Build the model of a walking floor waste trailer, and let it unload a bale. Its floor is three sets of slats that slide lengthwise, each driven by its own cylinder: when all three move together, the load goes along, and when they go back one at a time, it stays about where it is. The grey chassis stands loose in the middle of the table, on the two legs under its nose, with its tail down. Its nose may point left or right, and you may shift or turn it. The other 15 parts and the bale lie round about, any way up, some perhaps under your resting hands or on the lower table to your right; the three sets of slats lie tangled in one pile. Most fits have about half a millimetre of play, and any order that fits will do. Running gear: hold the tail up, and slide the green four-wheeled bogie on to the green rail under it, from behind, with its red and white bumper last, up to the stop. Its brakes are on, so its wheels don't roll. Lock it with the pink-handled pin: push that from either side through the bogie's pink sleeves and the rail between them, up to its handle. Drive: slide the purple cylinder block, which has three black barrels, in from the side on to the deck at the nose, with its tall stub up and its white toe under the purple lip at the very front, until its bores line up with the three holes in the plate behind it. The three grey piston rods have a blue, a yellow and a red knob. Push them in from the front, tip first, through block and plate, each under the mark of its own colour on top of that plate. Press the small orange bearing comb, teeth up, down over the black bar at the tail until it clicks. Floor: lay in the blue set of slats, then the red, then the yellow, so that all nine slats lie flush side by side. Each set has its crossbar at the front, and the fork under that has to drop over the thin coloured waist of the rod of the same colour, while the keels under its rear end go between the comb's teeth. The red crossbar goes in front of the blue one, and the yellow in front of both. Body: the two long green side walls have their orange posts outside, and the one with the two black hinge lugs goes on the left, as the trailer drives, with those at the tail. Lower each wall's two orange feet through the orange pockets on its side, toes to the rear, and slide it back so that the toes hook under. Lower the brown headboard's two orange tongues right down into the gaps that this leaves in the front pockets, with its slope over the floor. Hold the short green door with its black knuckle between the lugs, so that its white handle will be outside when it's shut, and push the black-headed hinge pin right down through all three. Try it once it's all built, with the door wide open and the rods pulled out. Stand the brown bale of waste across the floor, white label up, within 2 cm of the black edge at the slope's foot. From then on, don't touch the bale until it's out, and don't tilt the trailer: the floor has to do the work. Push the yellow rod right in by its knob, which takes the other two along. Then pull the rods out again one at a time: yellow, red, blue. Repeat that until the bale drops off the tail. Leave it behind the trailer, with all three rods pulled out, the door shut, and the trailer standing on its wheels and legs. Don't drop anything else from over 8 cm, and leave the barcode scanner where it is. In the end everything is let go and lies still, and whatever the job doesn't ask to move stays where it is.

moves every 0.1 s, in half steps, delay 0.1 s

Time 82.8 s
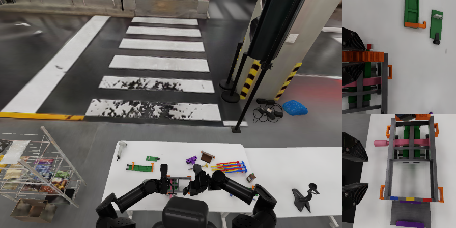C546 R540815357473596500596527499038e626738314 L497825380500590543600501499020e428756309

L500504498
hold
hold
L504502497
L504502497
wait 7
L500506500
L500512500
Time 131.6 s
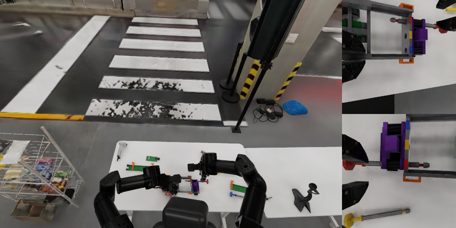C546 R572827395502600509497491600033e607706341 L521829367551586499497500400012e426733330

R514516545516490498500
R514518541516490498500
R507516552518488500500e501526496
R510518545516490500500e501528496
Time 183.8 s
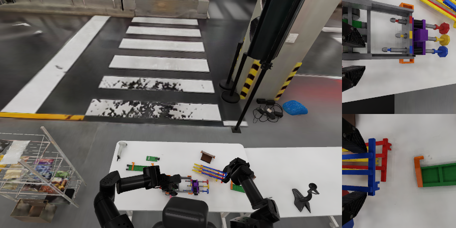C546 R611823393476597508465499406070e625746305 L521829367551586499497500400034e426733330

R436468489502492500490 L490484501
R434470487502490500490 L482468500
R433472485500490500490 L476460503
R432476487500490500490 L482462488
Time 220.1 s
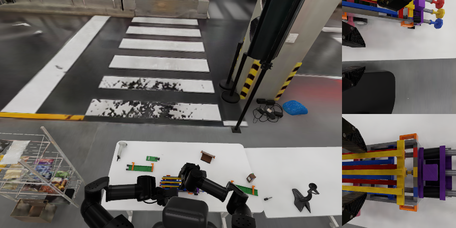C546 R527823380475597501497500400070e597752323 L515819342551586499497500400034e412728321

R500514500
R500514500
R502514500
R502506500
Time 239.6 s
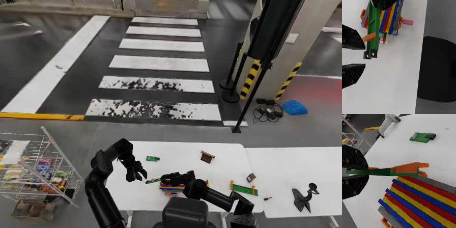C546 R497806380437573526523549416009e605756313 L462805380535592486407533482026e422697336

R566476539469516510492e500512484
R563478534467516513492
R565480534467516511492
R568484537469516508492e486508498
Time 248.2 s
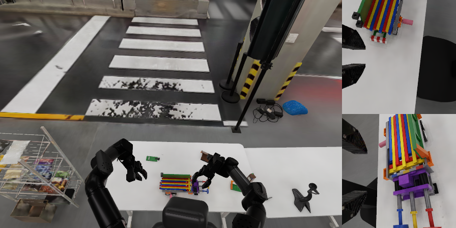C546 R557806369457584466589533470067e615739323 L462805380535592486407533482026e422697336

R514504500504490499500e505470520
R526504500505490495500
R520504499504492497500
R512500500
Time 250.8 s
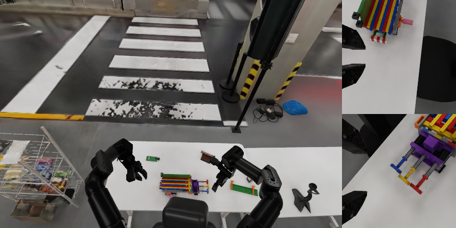C546 R595814366489597477577523560067e628711326 L462805380535592486407533482026e422697336

R553514489514462498500
R557516490512462498500
R560522498512466498500
R563526506510472497500
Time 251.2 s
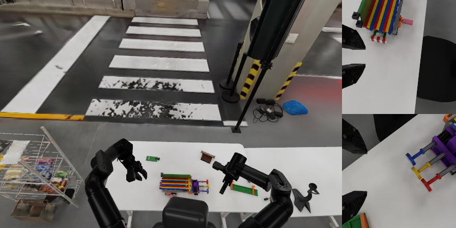C546 R607817366495599486558514580067e635707318 L462805380535592486407533482026e422697336

R553524505508478497500
R554524511506482499500
R559528516506482499500
R567532521506484499500
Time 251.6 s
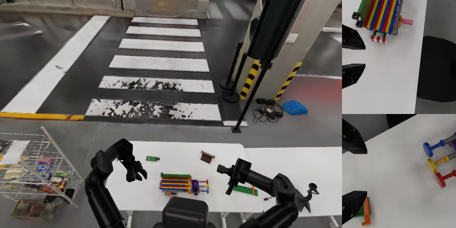C546 R618822369498600492544508589067e638707314 L462805380535592486407533482026e422697336

R542522508504490499500
R546522510502492498500
R549528522504488499500
R560532522504488497500
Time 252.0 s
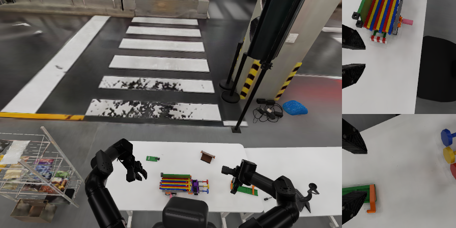C546 R628826373499600496536505593067e639708312 L462805380535592486407533482026e422697336

R542524510502492498500
R532520510502494500500
R528518512502494500500
R530518510502494500500
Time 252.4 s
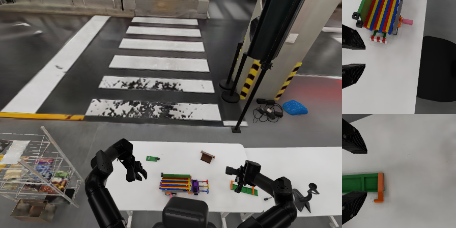C546 R637830377500600498531502595067e638711313 L462805380535592486407533482026e422697336

R521516507502494500500
R519514506
R513512504500496500500
R511510505
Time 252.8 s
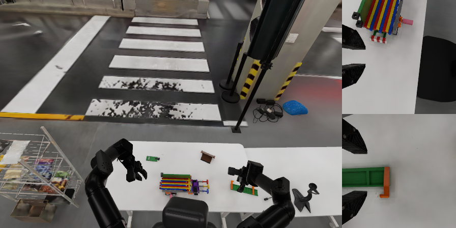C546 R641833379500600500528500596067e637713314 L462805380535592486407533482026e422697336

R510508503500496500500
R511508505
R511510505500496500500
R504508501
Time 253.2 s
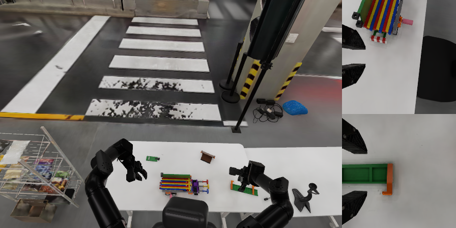C546 R644834380500600500526500597067e636714315 L462805380535592486407533482026e422697336

R500504498
R498502498
R496502499
R496502499
R498502498
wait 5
R500522500
R500538502
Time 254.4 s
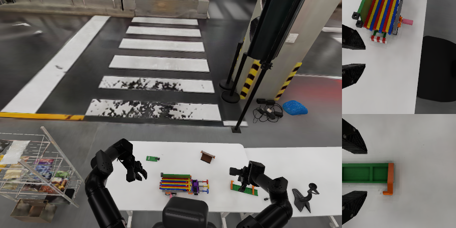C546 R644835380500600500525500597067e635715316 L462805380535592486407533482026e422697336

R502540500
R505530503
R503524504
R501520504
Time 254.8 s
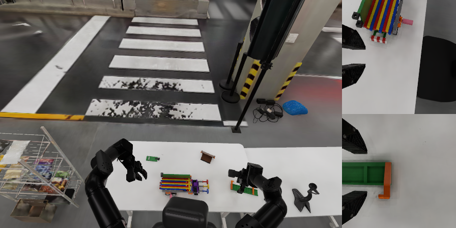C546 R644842380500600499524501597067e632720318 L462805380535592486407533482026e422697336

R500510502
R502508502
R501510504
R501514504
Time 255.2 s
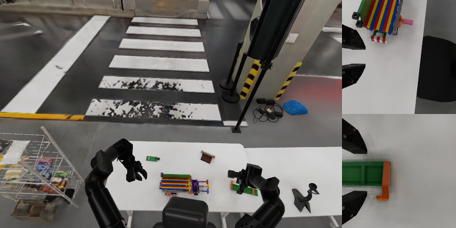C546 R644845380500600499524501597067e631722319 L462805380535592486407533482026e422697336

R501514504
R503510504
R501504504
R501500504
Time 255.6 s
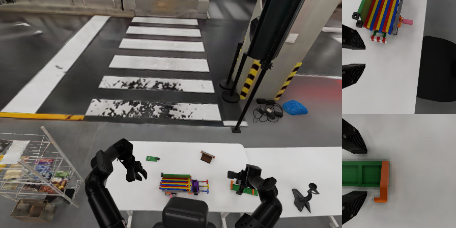C546 R644848380500600499524501597067e629724320 L462805380535592486407533482026e422697336

R501498504
R501498504
R501498504
hold
hold
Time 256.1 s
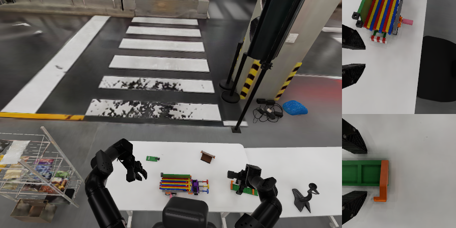C546 R644848380500600500524500597067e629724320 L462805380535592486407533482026e422697336

R500500502502500500460
R500500500502500500460
R500500498500500500460
R500500500500500500460
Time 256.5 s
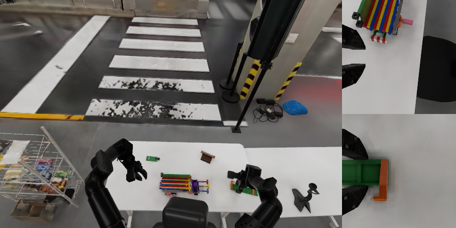C546 R644848380500600500525500597045e629724320 L462805380535592486407533482026e422697336

R500500502500500500460
R498500500500498500460
hold
hold
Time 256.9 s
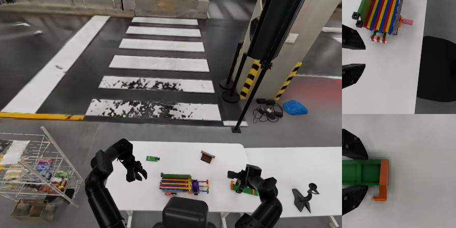C546 R644848380500600500524500597046e629724320 L462805380535592486407533482026e422697336

hold
hold
R502474498 L527504488511506494506
R499450496500502500490 L555508476523512489506
R498458500 L553500475516512488505
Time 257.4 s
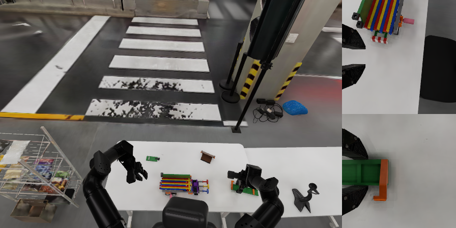C546 R645845380500600500524500597046e631722318 L464807380536593491407535486029e419696334

R477466483501508508490 L553496477515510488500
R466462458500516514490 L552500481521510489500
R470462460500516514490 L553502473519512489500
R461466463500516516490 L555500474518512487500
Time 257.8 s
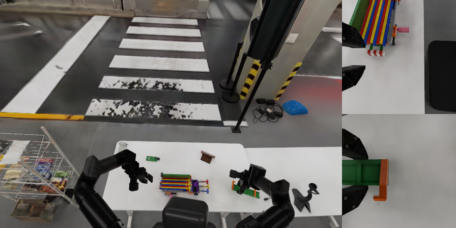C546 R642837374495600500532501595046e638714312 L474808375542591500409542498032e411695328

R454468456500520516490 L557502476520512487500
R462472455500518516490 L553504473519510489500
R454470458500518518490 L559504472519512489500
R454468456501524520490 L563504471522514487500
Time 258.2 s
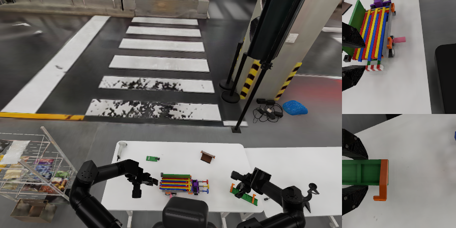C546 R634831365484599502544506590046e644710302 L484808372549587510413548512032e407698324

R461476467502518516490 L551502473516510488500
R460480471502518516490 L552504469518510487500
R450476471501524520490 L563504471524512487500
R467484476498518514490 L550506469515510490500
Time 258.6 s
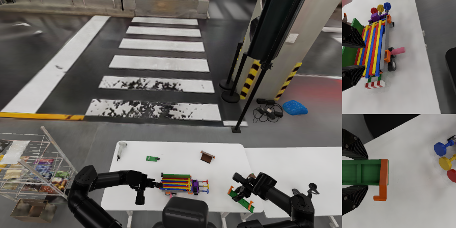C546 R625826358472596506557511582046e648707293 L494809368557580519419552527032e405702321

R466488484500518514490 L549506471515510490500
R456486486500524518490 L559506474525512489500
R468490484500516514490 L548506469515510490500
R466492488500516514490 L548508467515510490500
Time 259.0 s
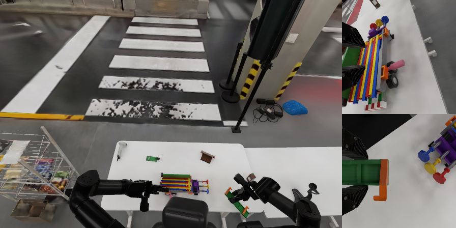C546 R618824354463592511566519573046e649706287 L505810363564572526425553540032e405707321

R454490490499524520490 L559506474525514489500
R466494488498518514490 L546510468513510492500
R468494488500518514490 L545510472515508490500
R456492488501524520490 L559506476524512487500
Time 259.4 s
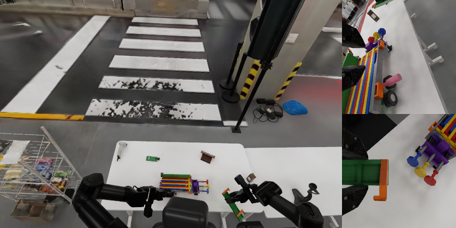C546 R611822353455588517573526563046e650706284 L514811359571564530432551553032e407713322

R468496486498516514490 L544512470515510492500
R468496484498516514490 L541512474515510492500
R456490490498524518490 L555508476523512489500
R466496484498518514490 L543510476515510492500
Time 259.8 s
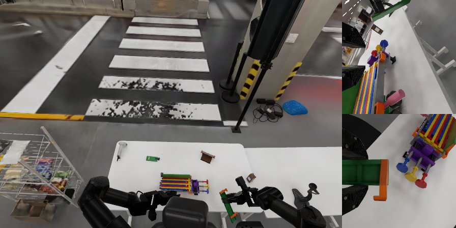C546 R604820352447582524578535552046e650705280 L525811354578553533441547566032e411721324

R466496484500516514490 L543510476517508492500
R458492488499524520490 L557506476525512489500
R466496484498518514490 L547510473515510492500
R464496485498518514490 L515508494506502497500
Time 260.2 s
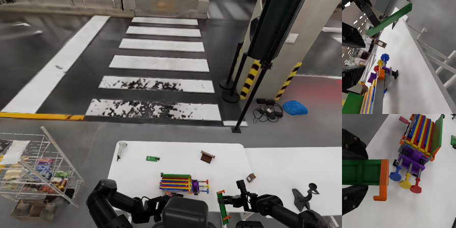C546 R596818350442575532580544540046e650705277 L535813349584543533449541576032e417730325

R452490486499524522490
R444492477497528525490
R446494477497530525490
R445492481497530525490
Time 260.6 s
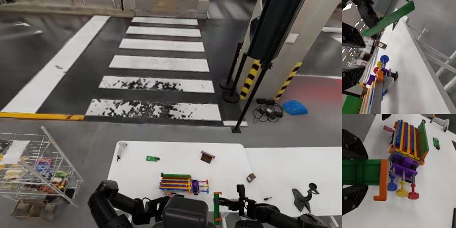C546 R587816349439566543579556525046e650706275 L535814349584542534450540577032e419732325

R443496482497528525490
R440498490499528524490
R441504496497528525490
R441510508497528525490
